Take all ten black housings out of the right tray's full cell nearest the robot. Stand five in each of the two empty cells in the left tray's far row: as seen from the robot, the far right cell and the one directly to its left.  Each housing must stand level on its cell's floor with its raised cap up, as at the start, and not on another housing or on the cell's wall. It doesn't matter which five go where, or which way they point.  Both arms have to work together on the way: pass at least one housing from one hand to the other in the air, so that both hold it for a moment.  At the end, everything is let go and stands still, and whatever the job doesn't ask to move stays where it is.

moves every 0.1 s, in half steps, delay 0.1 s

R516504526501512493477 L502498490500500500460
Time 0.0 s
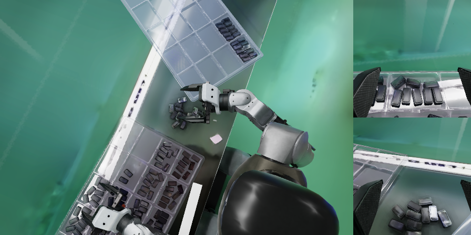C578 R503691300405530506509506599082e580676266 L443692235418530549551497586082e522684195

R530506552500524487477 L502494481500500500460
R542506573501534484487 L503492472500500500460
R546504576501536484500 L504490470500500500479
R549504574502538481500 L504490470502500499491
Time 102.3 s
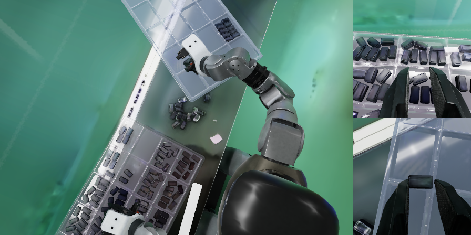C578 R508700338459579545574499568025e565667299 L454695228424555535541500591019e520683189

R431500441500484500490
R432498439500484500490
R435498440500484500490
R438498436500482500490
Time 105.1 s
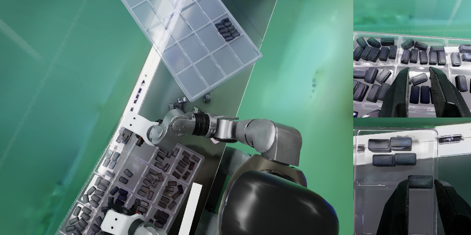C578 R472710284453584525545499589025e535677280 L454695228424555535541500591019e520683189

R486486484500494504490
R487486486500494504490
R487486486500494504490
R487486486500494504490
R490490487502496504490
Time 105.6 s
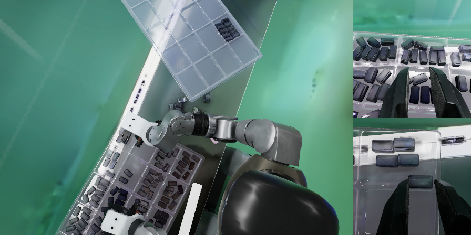C578 R471709284452584525544499590025e534677280 L454695228424555535541500591019e520683189

R493492490
R496494495
R498496501
hold
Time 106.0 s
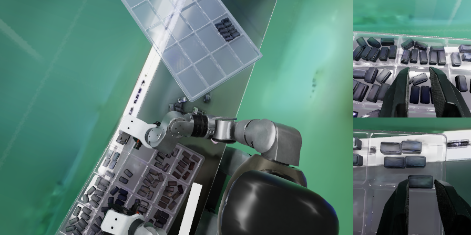C578 R470708282450583524543499590025e533677280 L454695228424555535541500591019e520683189

hold
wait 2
R497508503
R492514506500502500490
R493518508
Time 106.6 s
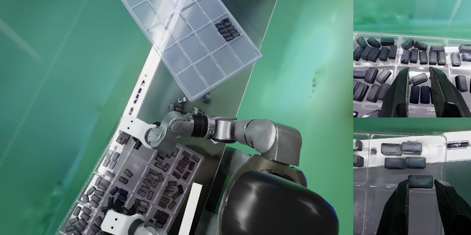C578 R469708282450583524543499590025e533677280 L454695228424555535541500591019e520683189

R496518506
R499518503
R499514503
R502516504
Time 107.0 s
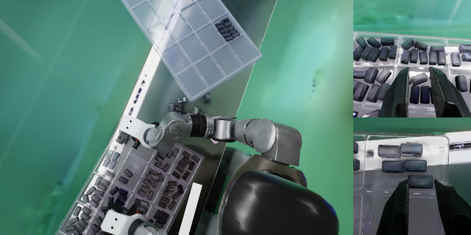C578 R468711283450583525543500590025e533676280 L454695228424555535541500591019e520683189

R503520503
R503516501
R503512503
R503508503
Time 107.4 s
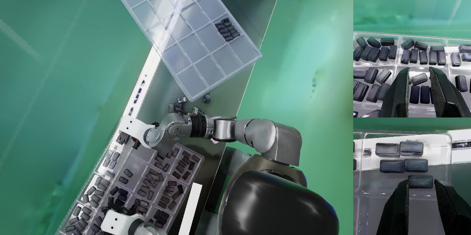C578 R468713283450583525543499590025e534676281 L454695228424555535541500591019e520683189

R503506503
R505506502
R505506502
R503504501
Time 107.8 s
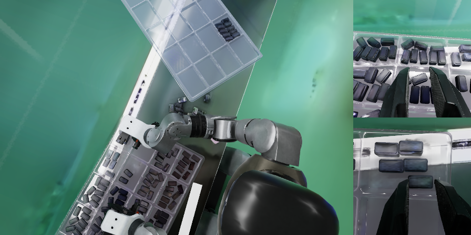C578 R468713283450583525544499590025e534676281 L454695228424555535541500591019e520683189

hold
hold
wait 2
R500500500500502500514
R500500500500502500508
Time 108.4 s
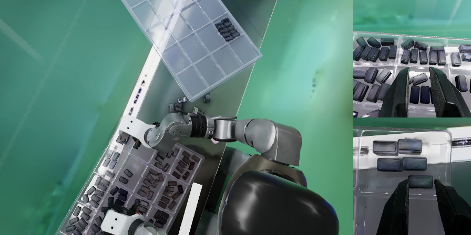C578 R469713283451583525544499590027e534677281 L454695228424555535541500591019e520683189

hold
hold
hold
hold
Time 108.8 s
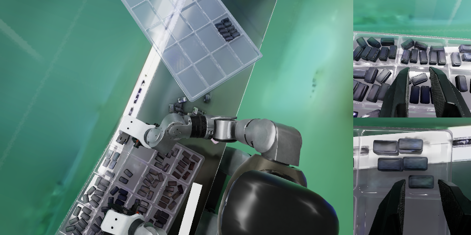C578 R468713283451583525544499590033e534677280 L454695228424555535541500591019e520683189

hold
R500490500
R500482500
R506462499
R510444498500498504500
R523442503502496514500
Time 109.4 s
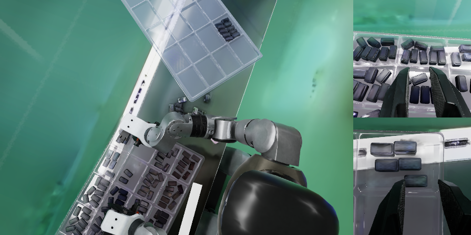C578 R470710284451583527545498589033e535677280 L454695228424555535541500591019e520683189

R536448508507496521500
R546454510509496524500
R544452509511496528500
R546454510512496527500
